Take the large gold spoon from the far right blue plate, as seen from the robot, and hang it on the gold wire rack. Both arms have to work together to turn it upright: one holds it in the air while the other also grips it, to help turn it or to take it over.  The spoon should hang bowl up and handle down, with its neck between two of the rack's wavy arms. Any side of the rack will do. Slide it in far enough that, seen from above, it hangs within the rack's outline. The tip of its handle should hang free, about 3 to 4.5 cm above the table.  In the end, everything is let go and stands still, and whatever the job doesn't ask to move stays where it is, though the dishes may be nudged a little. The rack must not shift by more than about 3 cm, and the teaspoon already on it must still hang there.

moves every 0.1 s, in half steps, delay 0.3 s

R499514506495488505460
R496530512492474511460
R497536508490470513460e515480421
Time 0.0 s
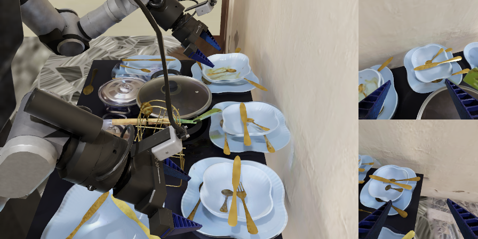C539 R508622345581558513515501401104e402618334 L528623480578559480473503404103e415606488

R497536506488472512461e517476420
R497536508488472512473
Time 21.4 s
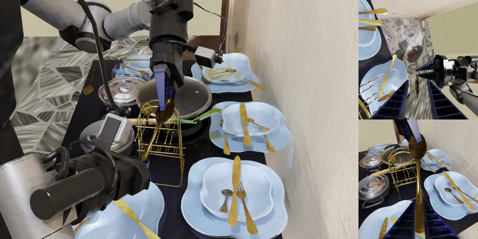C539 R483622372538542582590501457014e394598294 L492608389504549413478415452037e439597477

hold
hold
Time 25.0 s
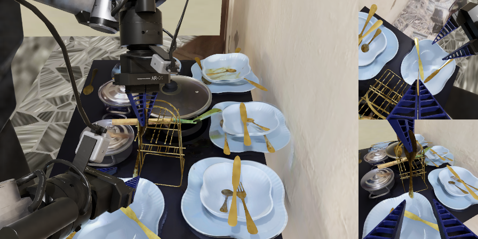C539 R474627366539541582590501457051e382598297 L480616389505585448416476452004e451581475

Re500510510 L489508502507508493497e509472510
L491508503507506493497
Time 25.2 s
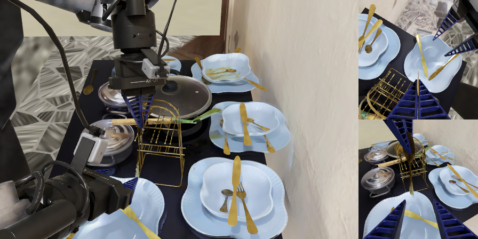C539 R473628366539541582590501457051e382599297 L479618390508588453412484455004e452580475

L489510502510510491497
L487510504510512491497
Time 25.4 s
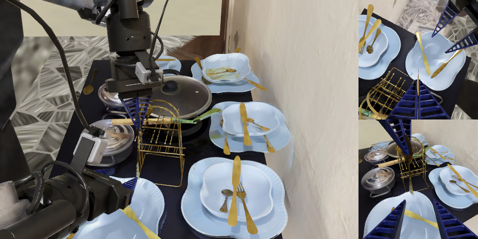C539 R473628367539541582590501457051e381599298 L478619390510589456410489458004e453578475

L486510502510512491497
L490508500507508493497e508480501
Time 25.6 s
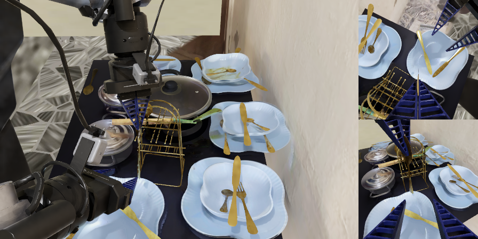C539 R473628367539541582590501457051e381600298 L477619390511590458409493460004e453576475

L492502499e506482503
hold
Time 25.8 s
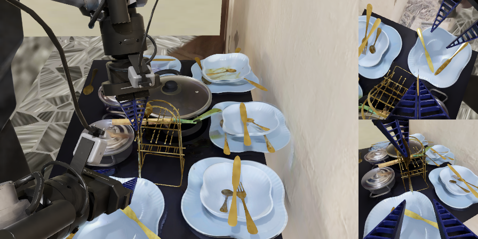C539 R473628367539541582590501457051e381600298 L477620391513591460407497463004e454576475

L496502501
L496502499
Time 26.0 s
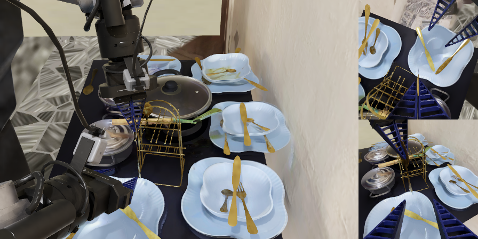C539 R473628367539541582590501457051e381600298 L476621391514591462406499465004e454574475

L496502499
hold
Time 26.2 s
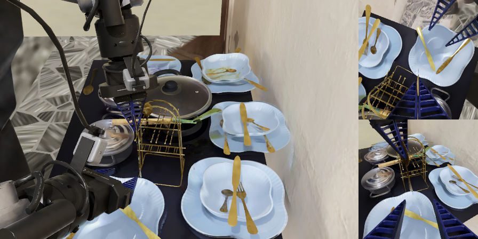C539 R473628367539541582590501457051e381600298 L476621391514591462406500465004e455573475

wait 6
L499500506
L496500512
L497502516
L499502516
L503500517
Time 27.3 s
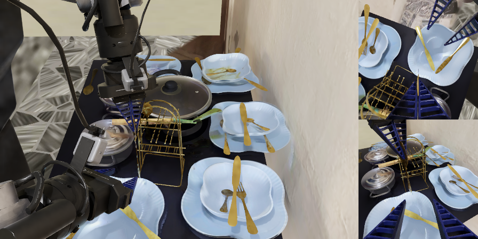C539 R473628367539541582590501457051e381600298 L475621391513592462406500466004e454573476

L504500515e497488520
L504500515e497486520
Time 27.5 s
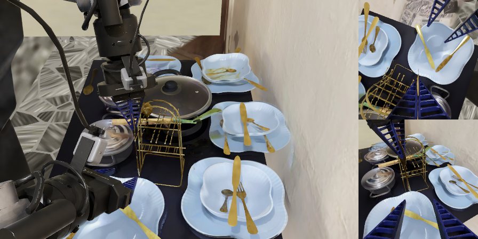C539 R473628367539541582590501457051e381600298 L475621393513592462406500466004e454573477

L503500517
L504500513
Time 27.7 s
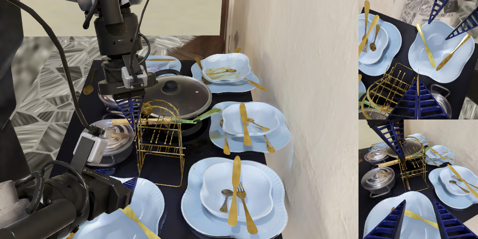C539 R473628367539541582590501457051e381600298 L475621394513592462406500466004e453573478

L502502511500488500497
L503502509500476500497
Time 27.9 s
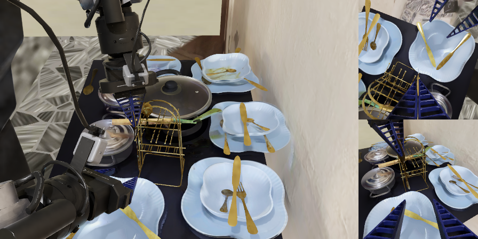C539 R473628367539541582590501457051e381600298 L475621396513592462406500466004e453572480

L503504509500472500497
L501504508500470500497
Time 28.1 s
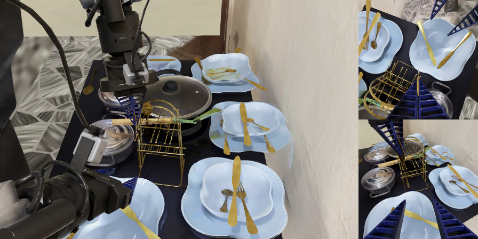C539 R473628367539541582590501457051e381600298 L475621397514592463407500464004e453572481

L499504506500470500497
L499504506500472500497
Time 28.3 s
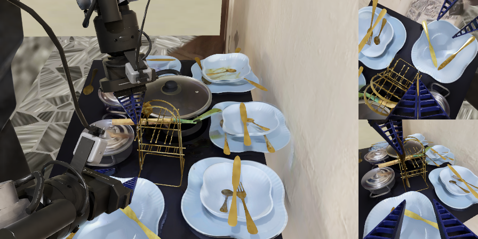C539 R473628367539541582590501457051e381600298 L476621398518592464411500455004e453572481

L499506506500472500497e505488497
L499506506500472500497e507484497
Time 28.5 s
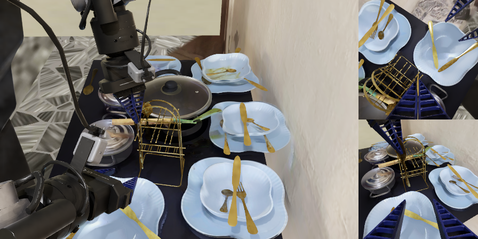C539 R473628367539541582590501457051e381600298 L476621398522592466417500445004e453572481

L503502507500472498497
L501502506500470500497
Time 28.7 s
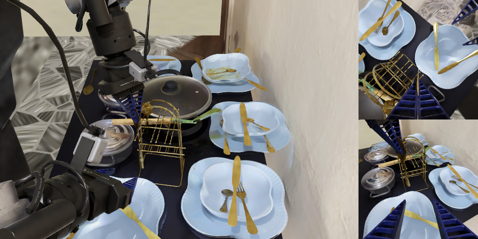C539 R473628367539541582590501457051e381600298 L476622399525592469423499436004e453572480

L499502504500470500497
L501502504500472500497e512476488
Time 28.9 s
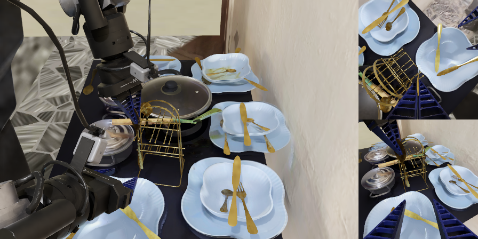C539 R473628367539541582590501457051e381600298 L476622399529592472431499428004e454571479

L501502504500472500497e514466490
L505502509502472498497
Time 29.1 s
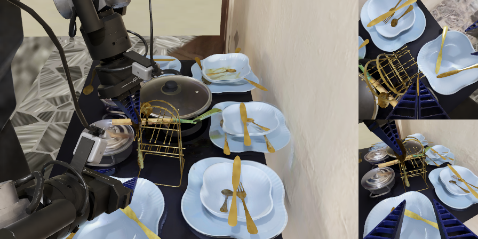C539 R473628367539541582590501457051e381600298 L476622400532592475440499420004e454571478

L503504509502468498497
L501504506500464500497
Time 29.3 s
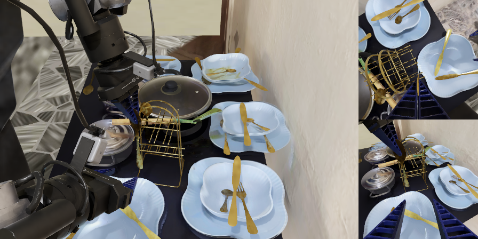C539 R473628367539541582590501457051e381600298 L476623400534592478449498414004e455569477

L503504507500468500497e513470480
L503506507502470500497e515458484
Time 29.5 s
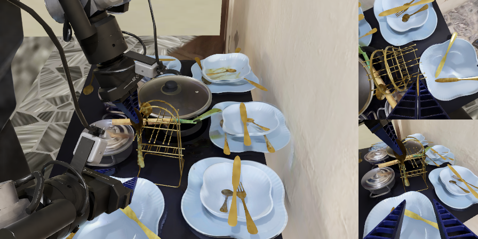C539 R473628367539541582590501457051e381600298 L476623401536592482456499410004e456568476

L507506507502480498497
L504508503500488498497
